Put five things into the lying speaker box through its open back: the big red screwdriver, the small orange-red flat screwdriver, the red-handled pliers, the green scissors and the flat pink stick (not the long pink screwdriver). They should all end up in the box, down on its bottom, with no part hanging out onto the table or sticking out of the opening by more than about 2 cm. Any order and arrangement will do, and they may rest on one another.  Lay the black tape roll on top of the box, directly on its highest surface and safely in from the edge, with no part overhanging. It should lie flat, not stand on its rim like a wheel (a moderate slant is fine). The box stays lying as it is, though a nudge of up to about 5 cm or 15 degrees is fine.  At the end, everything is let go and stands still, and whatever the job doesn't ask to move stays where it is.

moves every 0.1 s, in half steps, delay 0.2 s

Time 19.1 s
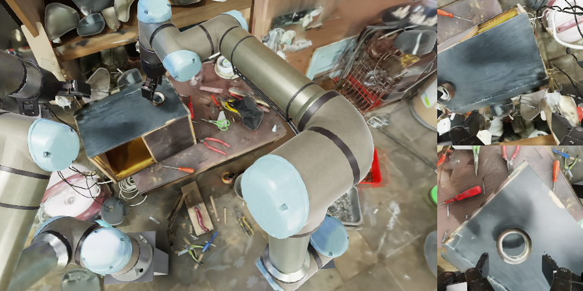C562 R443667392475597506475500403068 L398637363497587549400501493088

hold
R517502531501500508500
R554504597504504523500
R594504655508506536500
R594500643510506532500
R555500577507502518500
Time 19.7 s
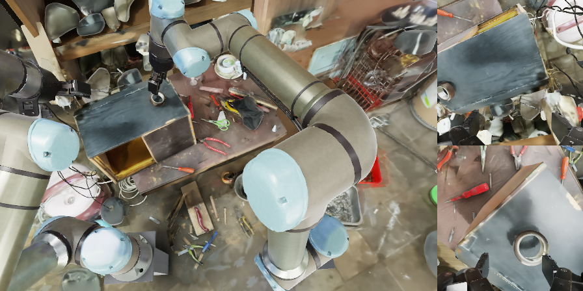C562 R448667402467594508474499403068 L398637363497587549400501493088

R517500519
hold
hold
hold
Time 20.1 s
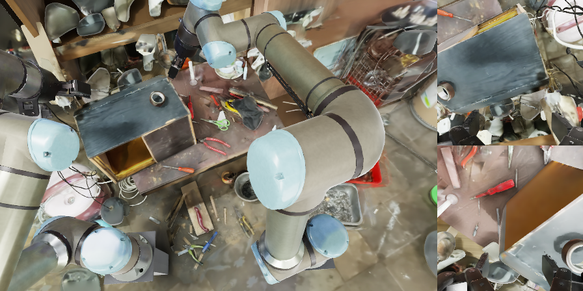C562 R458667416458590512472500404068 L398637363497587549400501493088

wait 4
R510526524500500502500
R538592580498496510500
R586676645501492518500
R635740677503490527500
R599666615503494519500
R611660593505496519500
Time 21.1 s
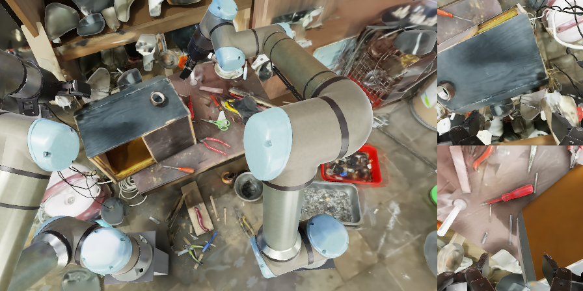C562 R467687432450586511475498403068 L398637363497587549400501493088

R610648575509498520500
R621654573509498520500
R556572528504500509500
R515520507
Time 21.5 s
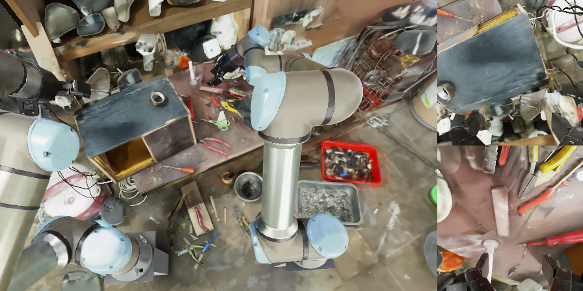C562 R492721452438577514478500402068 L398637363497587549400501493088

hold
hold
hold
R500514500500498500480
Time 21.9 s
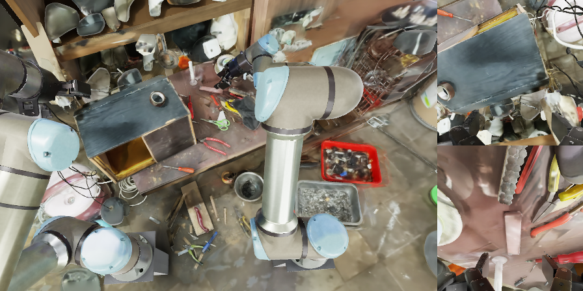C562 R493723453437577514478500402068 L398637363497587549400501493088

R502524500500496500480
R504534501500494500481
R506524503
R504524503500498500494
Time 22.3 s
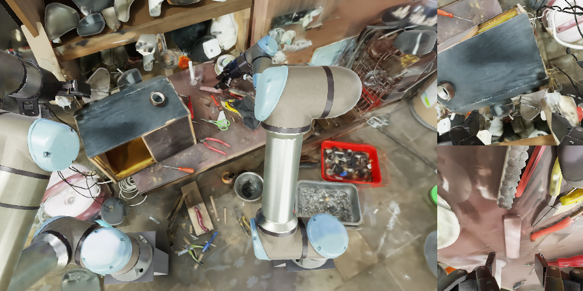C562 R493726453437577513480500402050 L398637363497587549400501493088

R504526503500498500494
R504534503500498500494
R504526501
R502524500
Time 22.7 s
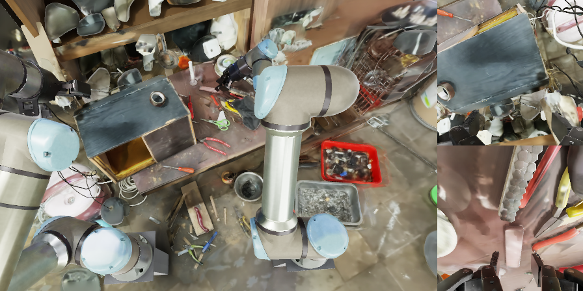C562 R494731453437577511482500402042 L398637363497587549400501493088

R500526500
R500526500
R500520500
R500510500500500500460
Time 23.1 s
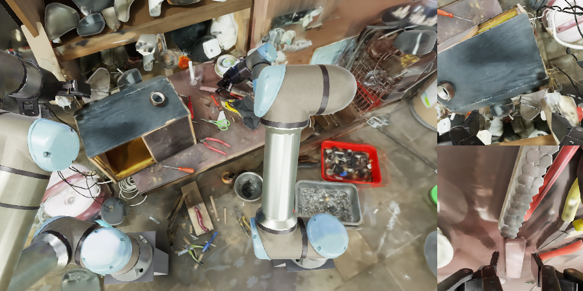C562 R494736453437577512482500402042 L398637363497587549400501493088

R500506498500500500460
R500502498500500500460
R500502498500500500475
R500502498500500500475
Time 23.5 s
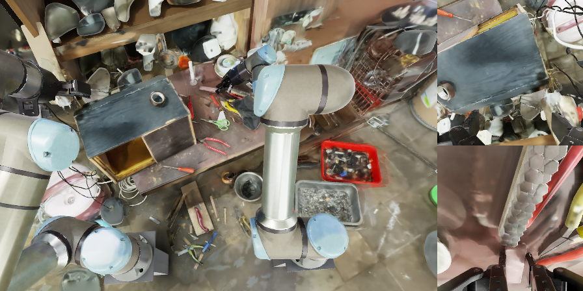C562 R494737453437577512482500402025 L398637363497587549400501493088

R500502498500500500475
hold
hold
hold
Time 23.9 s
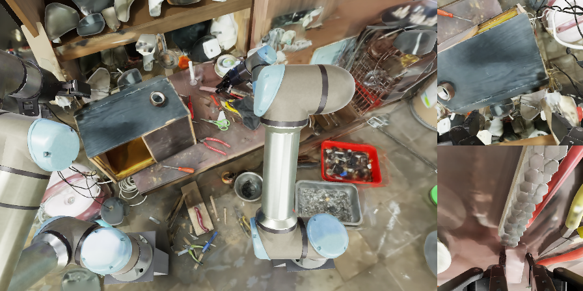C562 R494737453437577512482500402025 L398637363497587549400501493088

hold
R502490498
R502478498
R500468500
R502464502
R501462504
R502462502
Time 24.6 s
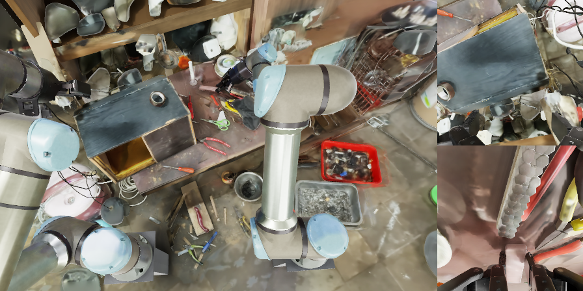C562 R494734453437577511482500402025 L398637363497587549400501493088

R501462504
R502464502
R502464502
R502476502
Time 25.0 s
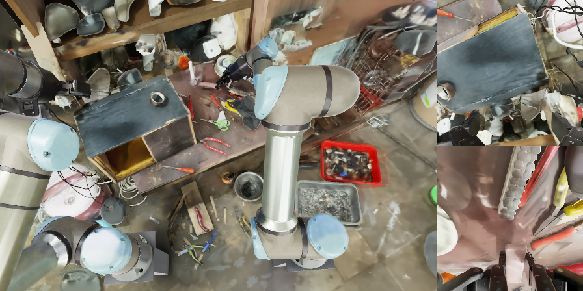C562 R494728453437577511482500402025 L398637363497587549400501493088

R502486502
R502494502
R502496502
R502496502
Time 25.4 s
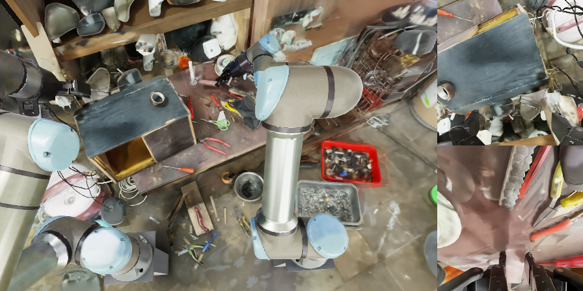C562 R494724453437577511482500402025 L398637363497587549400501493088

R500496502
R500496502
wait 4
R501496492
R503486472
R509472441
R513462407498502498490
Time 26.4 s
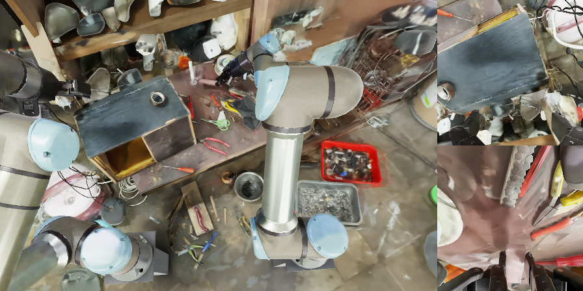C562 R494723452437577512482500402025 L398637363497587549400501493088

R516456377
R517456351499504496490
R518460331499504496490
R517470314499504494490
